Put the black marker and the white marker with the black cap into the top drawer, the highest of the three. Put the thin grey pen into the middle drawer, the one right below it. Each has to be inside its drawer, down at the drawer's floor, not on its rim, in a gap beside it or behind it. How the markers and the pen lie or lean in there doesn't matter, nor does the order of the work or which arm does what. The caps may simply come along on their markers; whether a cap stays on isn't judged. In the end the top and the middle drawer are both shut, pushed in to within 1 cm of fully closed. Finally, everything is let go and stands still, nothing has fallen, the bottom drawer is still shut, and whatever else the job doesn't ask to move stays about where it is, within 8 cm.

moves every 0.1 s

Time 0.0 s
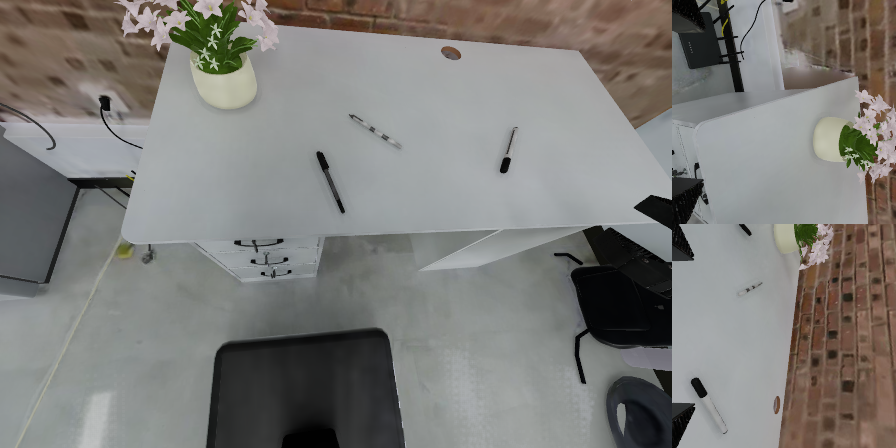C567 R606566289453526584588503548083e589572170 L415568273516560578598498482083e405563162

R500502504500497496500 L500505500500499498500
R501504507501494492500 L500510499501498496500
R501508516501486482493 L500523498502495491487e545525492
R501513523501481475493 L500532498504493487487e565519480
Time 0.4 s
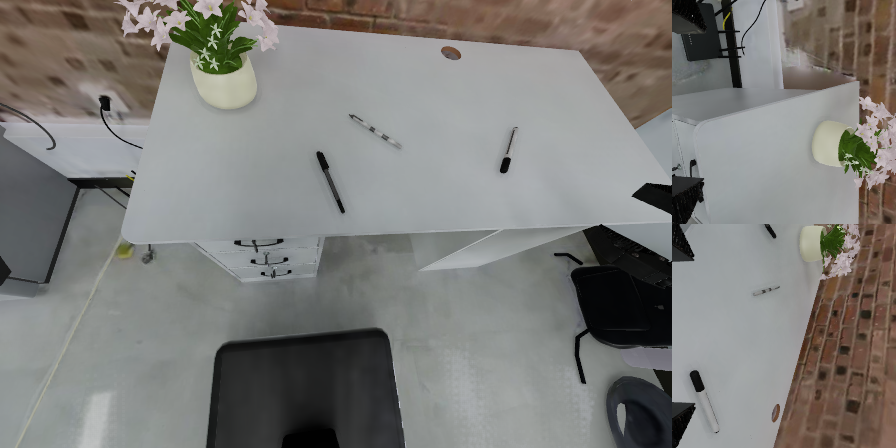C567 R607567292450533580582490556082e596570172 L414572273517558580599493485082e413569162

R500515529502476470488 L502545495503491483476
R502518531501475468490 L504552494503490480480
R503517532501474467488 L508555495503489477473e558484475
R503517532501474468491 L511556496503489477481e533469471
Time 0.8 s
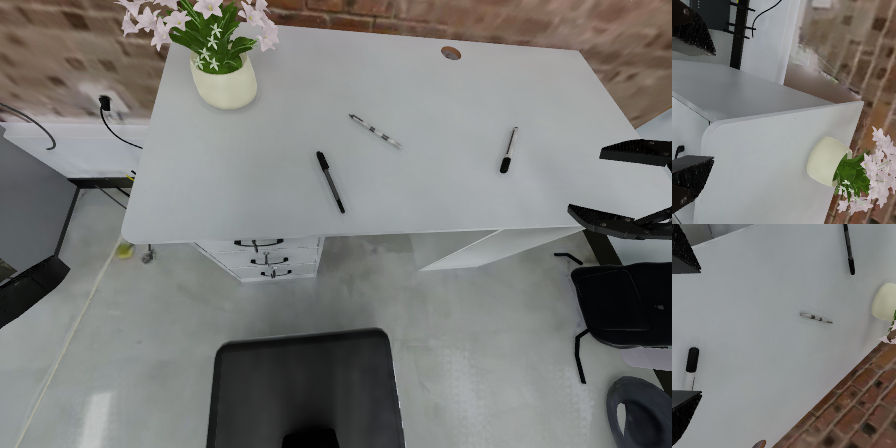C567 R608574306447561559539456581068e619559189 L414592272519547586594465499052e441568150

R503517532502474468489 L519561498504487473470
R504518531502474467492 L526567499504486470478
R504518531501475467488 L537566504505485468483e508491494
R504517532501475467491 L543561509506484468492e505502502
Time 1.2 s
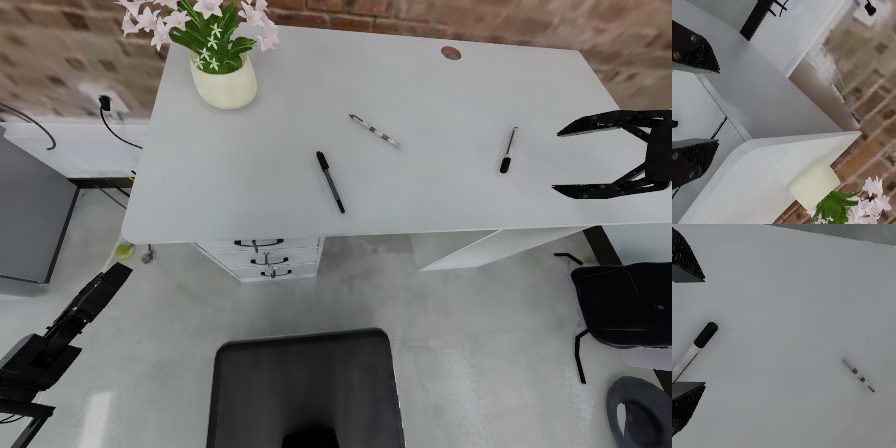C567 R611580319464583543484449585056e631543208 L423616274516534593571431513027e446562144

R504517532502474466488 L553555513505485468494
R505517531501474466492 L556549516505486470500
R505517530501475467489 L559540522507486471500e507523518
R506517530501475467492 L560539522506487472500e504526522
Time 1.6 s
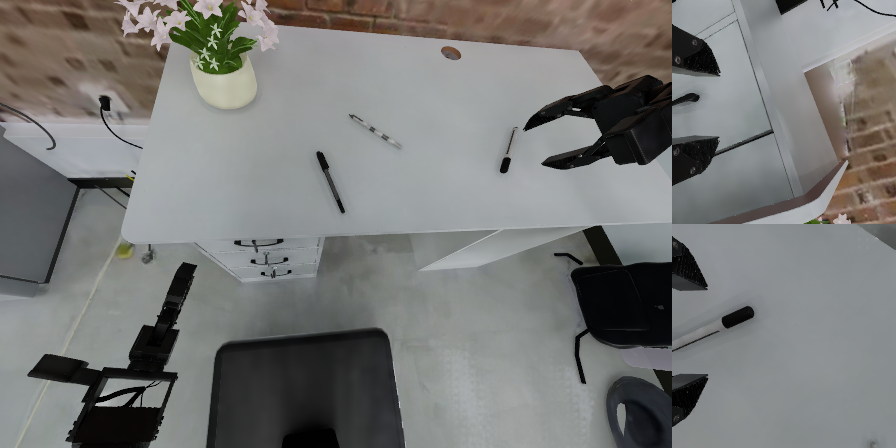C567 R613586333493593536434469569045e635524228 L443634279506523597533408519023e450568150

R505518527500477468489 L560536521506489474500
R504516525500478470492 L556533521506489476500
R502513516500484479493 L541523516504491482500e502523525
R502509509499490487500 L529514512502495488500e498516518
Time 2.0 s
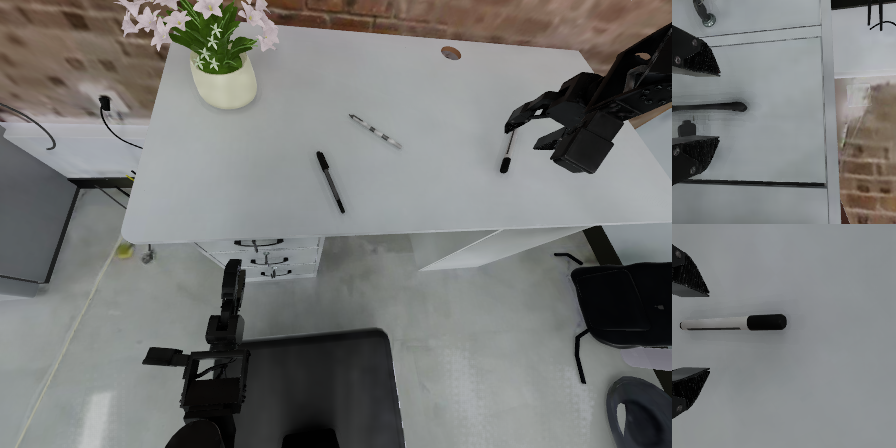C567 R615590342516591538413495549036e631511242 L461645285498517599504402517023e453577158

R501505503499496494500 L513506506501499495500
R500502501 L505502503
hold
hold
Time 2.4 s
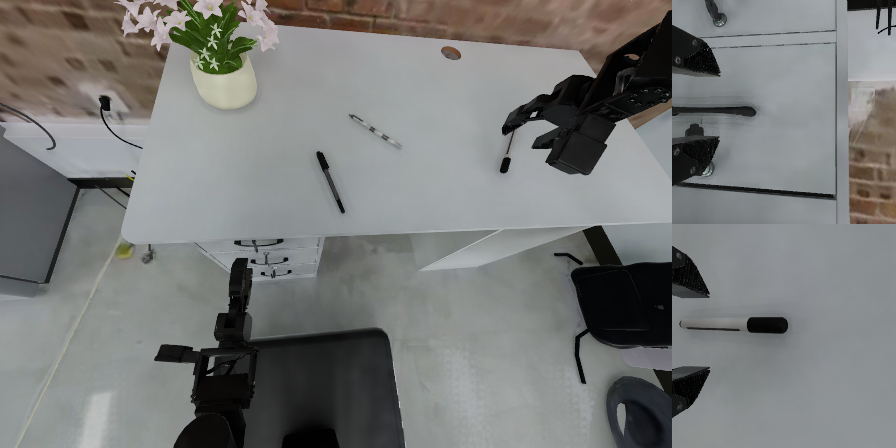C567 R615591343520591537411500546034e630510244 L464647286498516599500401516023e452579161

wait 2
R505506502500501500500 L500500502
R509511503500503500500 L500500504
R510516504 L499500514
R507518505 L498500523e483513517
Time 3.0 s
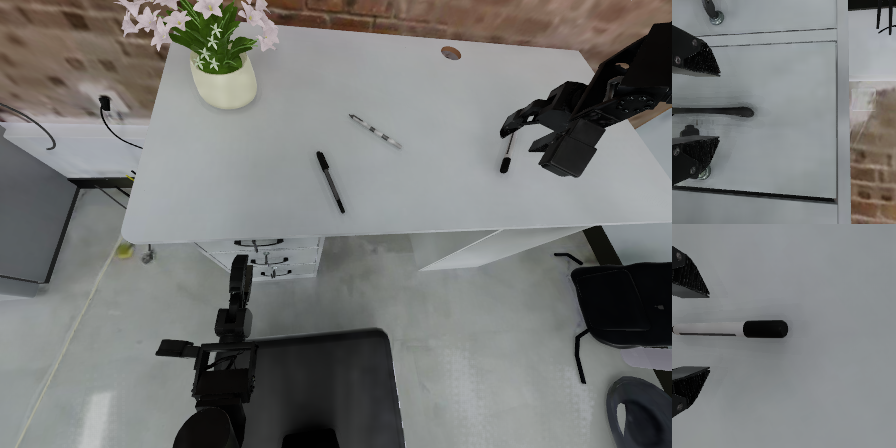C567 R618596344520591537412500548034e630510245 L464647289498517599500401517023e452580162

R505515503 L498499523e479514518
R504511502 L501500518
R502506501500501500465 L503501512
R501502500500501500465 L501501511
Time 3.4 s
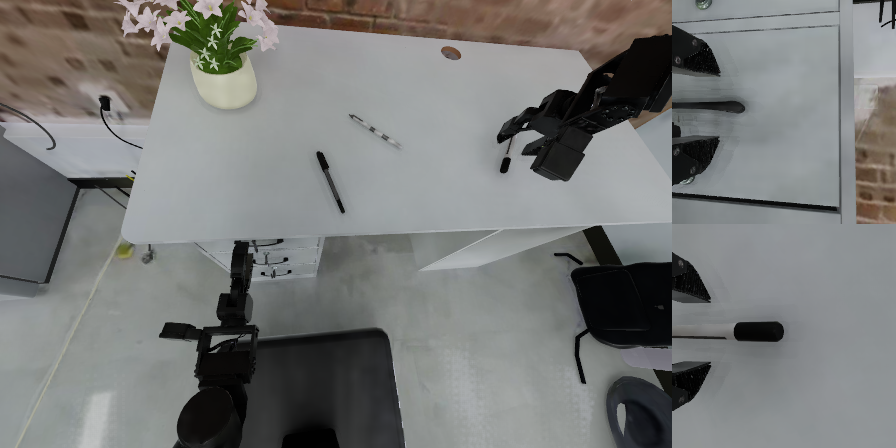C567 R619600345521591537413500549020e629510247 L463647296498516599500401516023e447584168

R500500500500500500474 L501501507500500500477e488505509
R499500500500500500487 L501500503500499500477e488504506
R499500500500500500487 L502500500500500500484
R499500499500500500487 L503499500501501500492
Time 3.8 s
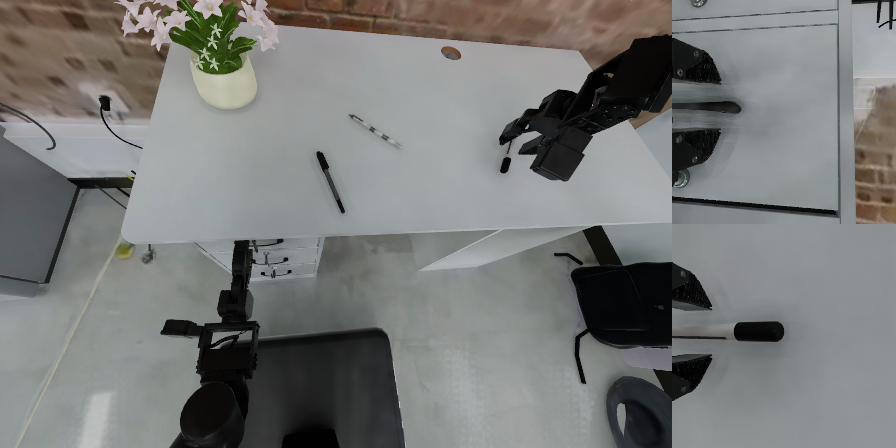C567 R619600345521591537413500549013e629510247 L463648297497516599500401516009e444585170

L503499500501501500492
L503499500500501500492
L503499500
L502499500
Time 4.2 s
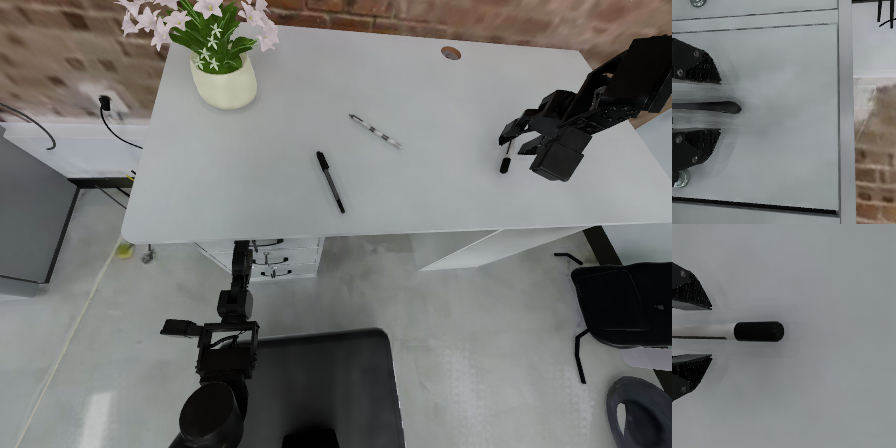C567 R619600345521591537413500549013e629510247 L463648297497516599500401516009e444585170

L502499500
L502500500
L502500500
L502500500
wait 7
R501492500 L502500495
R501484500 L503500490
R488474496501494501490 L504500477
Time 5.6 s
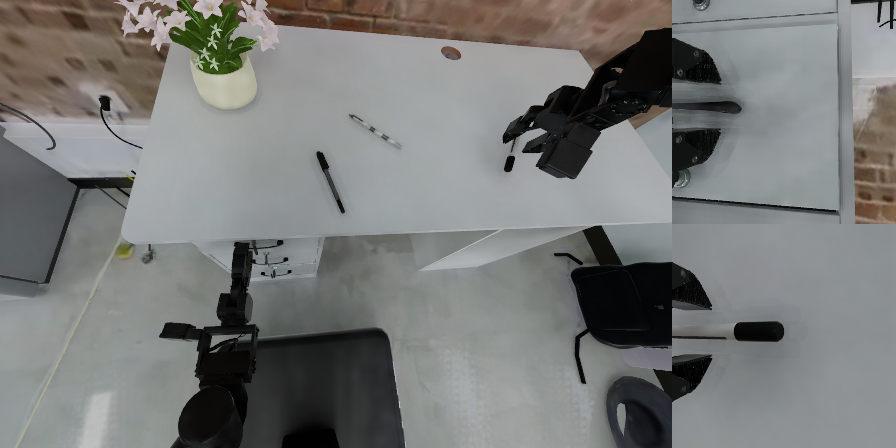C567 R618596344521591537412501548014e630510245 L463648294498516599500401516009e443584168

R477470491501488501490 L506500468e486490486
R459470482501481500490 L507500456e484486481
R447470476501476500490 L508500450
R437481471500474501490 L508500446
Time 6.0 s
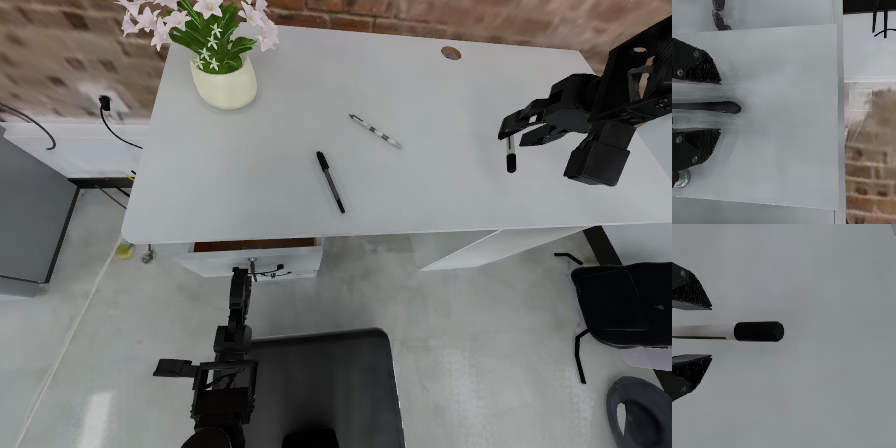C567 R604586337511591540404500527014e632511240 L464648280498516599500401516009e439579162

R437490470501474500490 L508500446
R435498467500475500490 L508500445
R435499466500475500490 L508500445
R436500466500475500490 L508499445e496482484
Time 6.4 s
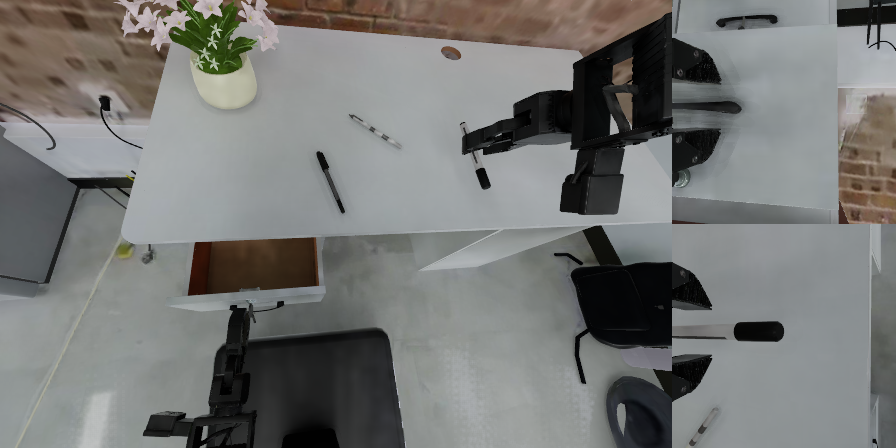C567 R575584325495591542401500488014e632510240 L466648256497516599500401516009e439570152

R436501465500475500490 L508499446e495483486
R436502465500475499490 L507499453
R437501466500475499490 L506499460
R437501466500475500490 L505499473
